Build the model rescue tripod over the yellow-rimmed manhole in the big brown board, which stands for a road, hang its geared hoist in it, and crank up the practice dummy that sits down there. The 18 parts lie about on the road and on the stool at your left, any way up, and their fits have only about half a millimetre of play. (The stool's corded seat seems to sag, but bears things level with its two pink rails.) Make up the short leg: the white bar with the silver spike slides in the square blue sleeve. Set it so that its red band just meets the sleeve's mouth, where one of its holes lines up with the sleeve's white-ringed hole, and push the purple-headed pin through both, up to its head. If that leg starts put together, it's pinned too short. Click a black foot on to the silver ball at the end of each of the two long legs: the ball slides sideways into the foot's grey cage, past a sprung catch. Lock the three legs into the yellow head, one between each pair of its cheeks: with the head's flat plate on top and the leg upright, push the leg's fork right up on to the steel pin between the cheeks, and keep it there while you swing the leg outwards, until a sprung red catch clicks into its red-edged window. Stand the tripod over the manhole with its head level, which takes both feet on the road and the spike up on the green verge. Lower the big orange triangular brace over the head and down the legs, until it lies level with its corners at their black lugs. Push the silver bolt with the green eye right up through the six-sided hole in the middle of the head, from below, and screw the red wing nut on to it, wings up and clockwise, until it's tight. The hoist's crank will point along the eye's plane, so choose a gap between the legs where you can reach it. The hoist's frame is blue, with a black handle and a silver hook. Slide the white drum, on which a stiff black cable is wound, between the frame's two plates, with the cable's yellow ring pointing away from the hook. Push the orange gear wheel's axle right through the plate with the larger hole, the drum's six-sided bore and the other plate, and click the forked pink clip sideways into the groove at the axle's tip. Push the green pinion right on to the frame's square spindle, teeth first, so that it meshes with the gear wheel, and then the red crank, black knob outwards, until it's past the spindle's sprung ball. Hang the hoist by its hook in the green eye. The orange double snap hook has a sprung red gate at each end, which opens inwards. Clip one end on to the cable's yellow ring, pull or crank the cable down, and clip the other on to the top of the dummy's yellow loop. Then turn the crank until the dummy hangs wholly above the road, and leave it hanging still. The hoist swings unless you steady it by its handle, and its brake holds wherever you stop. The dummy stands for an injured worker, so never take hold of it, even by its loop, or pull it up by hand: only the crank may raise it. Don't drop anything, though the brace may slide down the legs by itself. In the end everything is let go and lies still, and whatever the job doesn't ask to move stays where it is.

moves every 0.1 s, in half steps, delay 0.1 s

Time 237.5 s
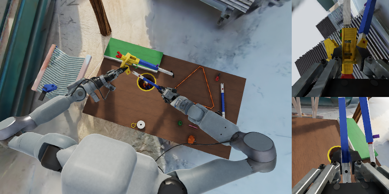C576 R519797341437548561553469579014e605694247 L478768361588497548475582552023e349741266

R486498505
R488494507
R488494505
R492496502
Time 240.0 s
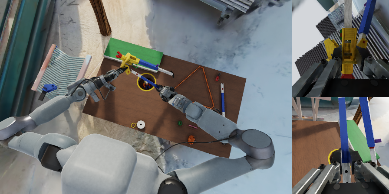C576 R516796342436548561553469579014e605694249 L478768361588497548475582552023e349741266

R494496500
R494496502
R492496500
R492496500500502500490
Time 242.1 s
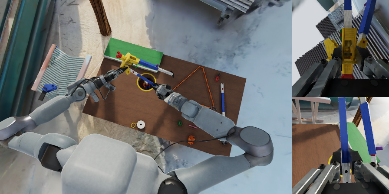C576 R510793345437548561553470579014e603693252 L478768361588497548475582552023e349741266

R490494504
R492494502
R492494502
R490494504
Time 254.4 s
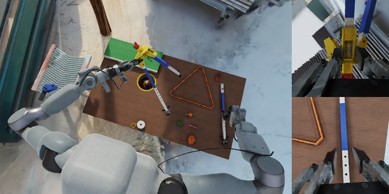C576 R630836311501587549600500496033e611697224 L499759368590511542466578552023e360750279

L510498508
L508500506498500502490
L508502506
L508498506500500504490
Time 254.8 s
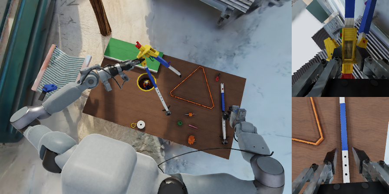C576 R630836311501587549600500496033e611697224 L501758370590512542465578552023e362751281

L508500504
L506498502
L504500500
hold
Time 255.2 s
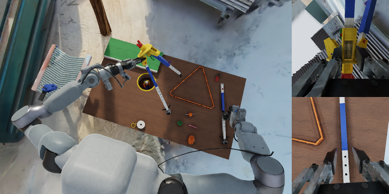C576 R630836311501587549600500496033e611697224 L502758370590513542464578552023e362751282

hold
R500504504
R502508508
R500510508
R500512506
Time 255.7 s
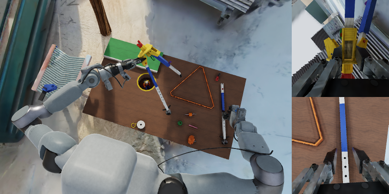C576 R630837312502587549600500496033e611698226 L502758370590513542465578552023e362751282

R500512506500502500500
R500512506
R500510506
R500512506
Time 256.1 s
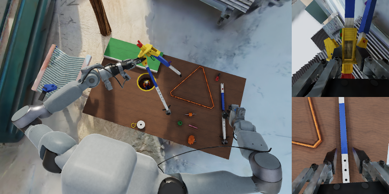C576 R631840314502587549600500496033e611699229 L502758370590513542464578552023e362751282

R500512506
R500512504
R500512506e495500524
R498512506e495500526
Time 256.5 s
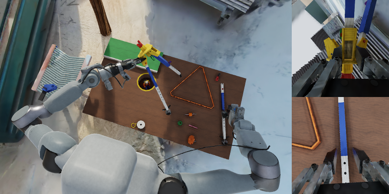C576 R631841315502587549600501495033e610700231 L502758370590513542464578552023e362751282

R500512504
R502512502
R500514500
R498512504
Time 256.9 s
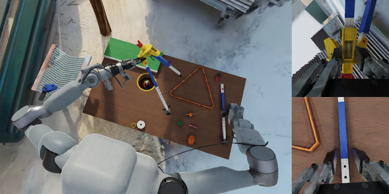C576 R631844316502587549600500496033e609701235 L502758370590513542464578552023e362751282

R498512506
R498512506e493502526
R500508502500502500467e495498522
R502504498498500500467
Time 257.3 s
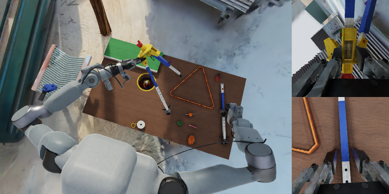C576 R630845317502587549600500495024e609702237 L502758370590513542464578552023e362751282

R502502498498500500477
R500502498500500500487
R498502498500500500487
R498502498500500500487
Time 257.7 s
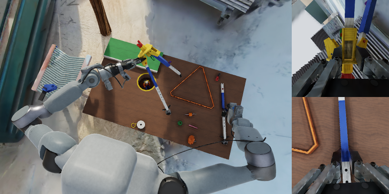C576 R631845317502587549600500495014e609702238 L502758370590513542464578552023e362751282

R500502496
R500502496
R500502496
R498502496
R498502496
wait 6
R496472502 L522490503494500506490
R490442506504498498490 L544480508489502513490
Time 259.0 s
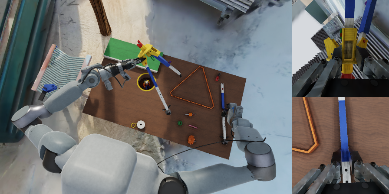C576 R631842317503587549600500496014e609699236 L504759371589519542461578549023e366752285

R487428513506498498490 L556462503490504510490
R465442522512496497490 L556464505492502510490
R451450530520492495490 L556476503491502512490
R441456531522490495490 L556476503491502512490
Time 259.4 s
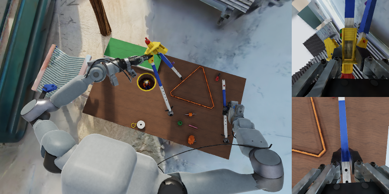C576 R626831321504582557600496499014e610694229 L514754372588528539455578544023e374754294

R443456529522492495490 L552482510491502512490
R443454533522492493490 L552486510489502513490
R443454531520492493490 L552490510489502513490
R443454531520490495490 L552492510489502513490
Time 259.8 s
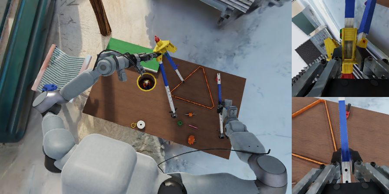C576 R617822327505572569599490503014e611693224 L525752374585540536448576538023e386754304

R443454533522490495490e503506478 L553496512489502515490
R447456530522492493490e501508482 L553496512491500514490e559468555
R445454530522492493490 L553498512491500514490e558462553
R443454533522492493490 L551504512489500515490
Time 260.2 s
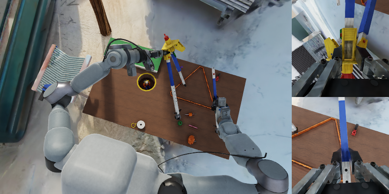C576 R607813333504561579598483508014e611693221 L535752376580551532440573533023e400749314

R445456530522492495490 L551506512489502515490
R443456531522490495490 L551510512489502515490
R445456532520490493490 L551514514489500515490
R449458530518492493490 L547514512489500513490e557460531
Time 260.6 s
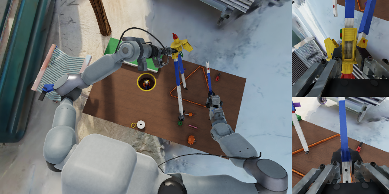C576 R596803340502546589596476510014e611694223 L547754377574562525433569527023e413743322

R465472520512494497490 L528510509492500508490e529464523
R471480515510494498490 L519510513494498508490
R475480517512496495490 L520516509494498508490
R473478517510496498490e500512502 L524512503494500506490
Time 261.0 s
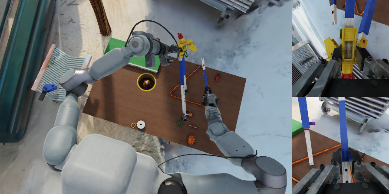C576 R591799343500539592596473511014e611695224 L552756379571567523430567524023e420738326

R477484513508496498490e502512496 L518512503496500506490e517472513
R484486511506498498490 L512510505496500504490e509470514
R486490509504498500490 L510506508
R486488509504498500490 L508506506498500504490
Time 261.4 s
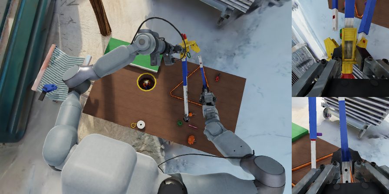C576 R588796345499536593595471512014e611696225 L555757379569569521428565523023e424734328

R488490509504498498490 L508506502
R488492507504498498490 L508504502498500502490
R488492507e502510496 L506506502496500502490e500476510
R488492507504498500490e502512494 L506506500e501470512
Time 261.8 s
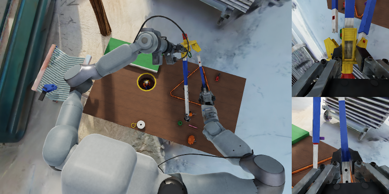C576 R586794346499533594594469512014e611696225 L557758379568571519427565522023e426732328

R492494506 L502502506
R498498504 L496504506
R500498504 L498502504
hold
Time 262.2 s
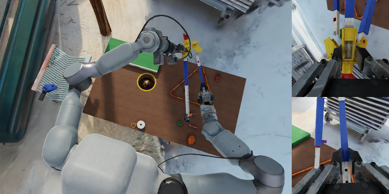C576 R585794346498532595594469512014e611697225 L557758380568571520426564522023e426729329

hold
hold
hold
hold
hold
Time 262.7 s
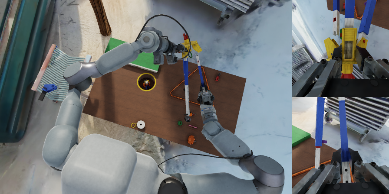C576 R585794347498532595594469512014e611698225 L557758380568571520426564522023e426729329

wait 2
R500496502502496502490
R498492504506492502490
R502492506
R502496504
R498496504
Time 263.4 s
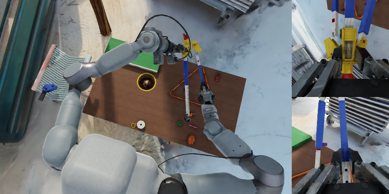C576 R585792348495529595594470515014e611698225 L557758380568571520426564522023e426729329

hold
hold
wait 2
R496500500498500502490
R496500500
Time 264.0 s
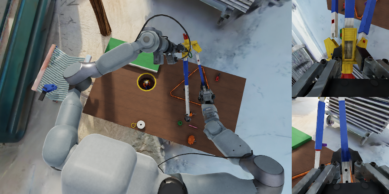C576 R585792348495530595594470515014e611698225 L557758380568571520426564522023e426729329

R496498500
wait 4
R500498500
R500496502
R498496504
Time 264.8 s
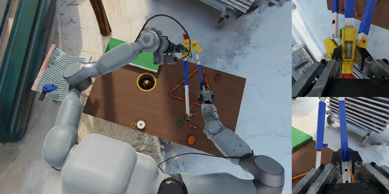C576 R584792348495530595594471515014e611697225 L557758380568571520426564522023e426729329

R498496506
R498496506
R496494506
R496496506e502504492
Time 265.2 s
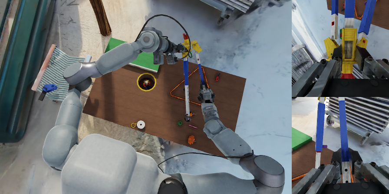C576 R585791349495530595594471515014e611697225 L557758380568571520426564522023e426729329

R494496506e502506492
R496498504
R496498502
hold
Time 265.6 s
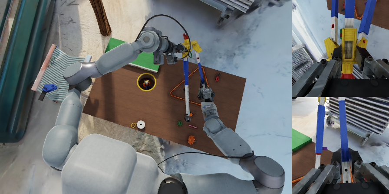C576 R584790350495530595594470515014e611698224 L557758380568571520426564522023e426729329

hold
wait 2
R498496504
R496494508
R496494508
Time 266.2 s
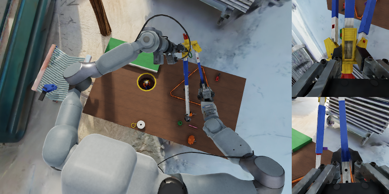C576 R584790351495530595594471515014e611698225 L557758380568571520426564522023e426729329

R494494508
R496492510
R496492508
R494494508
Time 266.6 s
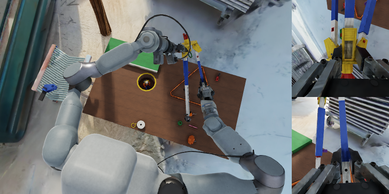C576 R583788352495530595594471515014e611697225 L557758380568571520426564522023e426729329

R494494510
R494494508
R496492508
R494492510
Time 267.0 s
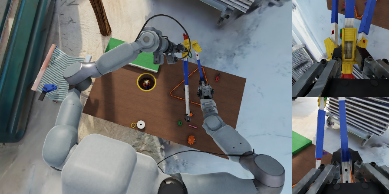C576 R582787354495530595594471515014e611697226 L557758380568571520426564521023e426729329

R494492510
R494492508
R494490510
R494492510
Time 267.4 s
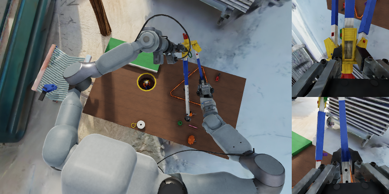C576 R582786355495531595594471515014e611697227 L557758380568571520426564521023e426729329

R494490510
R495490512
R494490510
R495488512
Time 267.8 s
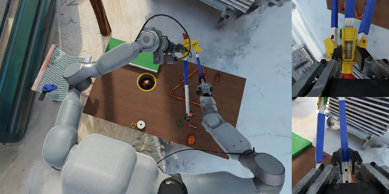C576 R581785356495531595594471515014e611696227 L557759380567571520426564521023e426729329

R495488512
R495488512
R500500500
R500500500500500500490 L502502496
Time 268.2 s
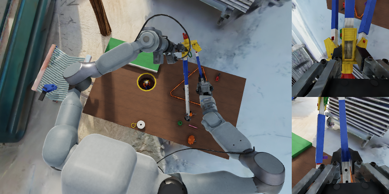C576 R581785357495531595594471515014e611696228 L557758380568571520426564521023e426729329

L502502496
hold
hold
hold
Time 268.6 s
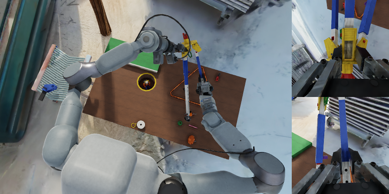C576 R581785357495531595594471515014e611696228 L557758380568571520426564521023e426729329

R500498498502498500490
hold
R500498500
R498496504
R496494506
R494492508
R495488512
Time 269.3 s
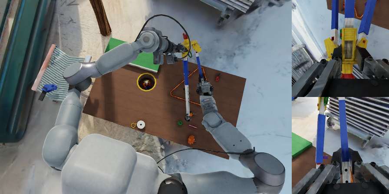C576 R581785357494531595594471515014e611696228 L557758380568571520426564521023e426729329

R495488512
R494490510
R496492506
R498492506
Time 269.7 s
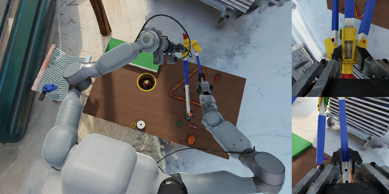C576 R581784358494531595594471515014e611695228 L557758380568571520426564522023e426729329

R498492506
R498494504
R498494504
R498494504
R498494504
R498494504
R498494504
R498494504
R514488503502492492490
R530484505499484484490
R542480506497480480490
R542480508495480480490
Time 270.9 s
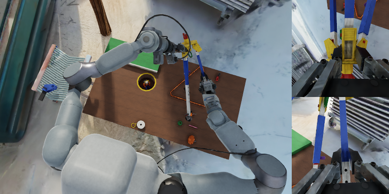C576 R586781359487534593588461526014e611694225 L557758380568571520426564521023e426729329

R528486507497488488490
R522488507498490490490
R520490507498490490490
R522488507498490490490
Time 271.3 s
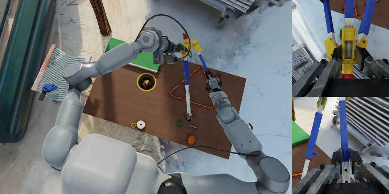C576 R590779360482536592583456534014e611692224 L557758380568571520427564521023e426729329

R518490505498492492490
R514492505500494494490
R512494505500494494490
R510494506500494494490
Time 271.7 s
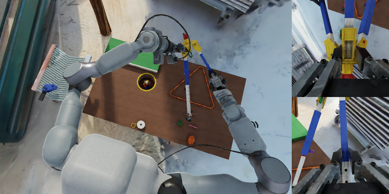C576 R593778361479538590579452539014e611690224 L557758380568571520427564521023e426729329

R512492505498494494490
R512492505498494494490
R508494504
R504498502
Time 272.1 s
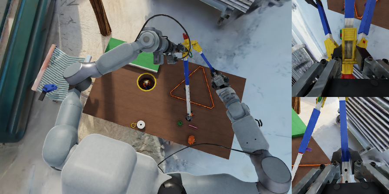C576 R595777362477540589575450542014e611690224 L557758380568571520427564521023e426729329

hold
hold
R498502498502502504490
R494506496504504506490
R494506496502504504490
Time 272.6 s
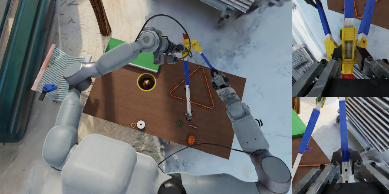C576 R595777362478538590576450541014e611690224 L557758380568571520426564522023e426729329

R496508494
R498508494500502504490
R500510492
R502510490
